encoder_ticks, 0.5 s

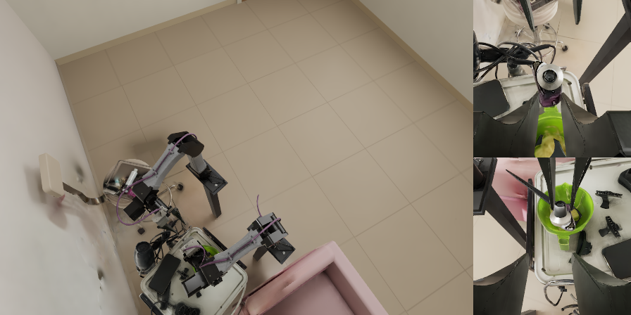R joints 4 91 71 -67 -71 -81, 265 -60 201, -5 94 -32, 99 2 -11, 45. L joints -12 93 70 -54 66 74, 277 27 181, -10 -91 -40, -100 9 3, 22. Camera 246 259 1342, -30 -30 -91, -71 70 0
2097,3085,2851,1287,1238,1131,45,1913,3110,2849,1433,2797,2886,22

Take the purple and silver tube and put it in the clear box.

2100,3099,2873,1277,1215,1085,45,1908,3109,2854,1418,2828,2927,0
